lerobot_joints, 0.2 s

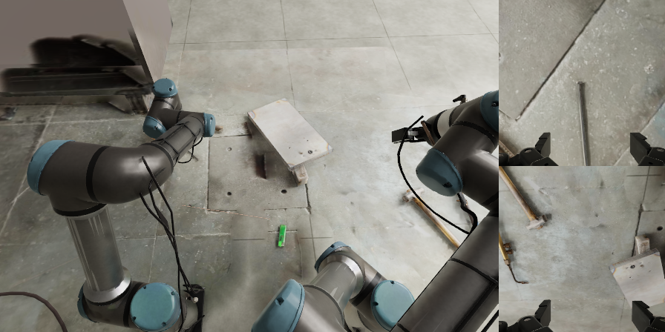R joints 44 -128 110 -94 -71 -42, 368 -368 438, 48 -2 -88, 1 100 -2, 88. L joints 81 -63 97 -126 -89 -49, 641 336 80, 4 1 -100, -64 77 -2, 88. Camera -110 43 1075, 53 2 -84, 0 -100 -2
{"right_j1.pos": 44.0, "right_j2.pos": -127.6, "right_j3.pos": 110.1, "right_j4.pos": -94.4, "right_j5.pos": -70.7, "right_j6.pos": -41.8, "right_grip.pos": 100, "left_j1.pos": 80.6, "left_j2.pos": -63.3, "left_j3.pos": 96.8, "left_j4.pos": -125.8, "left_j5.pos": -89.3, "left_j6.pos": -48.9, "left_grip.pos": 100}

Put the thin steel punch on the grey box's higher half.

{"right_j1.pos": 44.0, "right_j2.pos": -127.6, "right_j3.pos": 110.1, "right_j4.pos": -94.4, "right_j5.pos": -70.7, "right_j6.pos": -41.8, "right_grip.pos": 100, "left_j1.pos": 81.5, "left_j2.pos": -56.7, "left_j3.pos": 95.0, "left_j4.pos": -128.1, "left_j5.pos": -90.2, "left_j6.pos": -52.5, "left_grip.pos": 100}
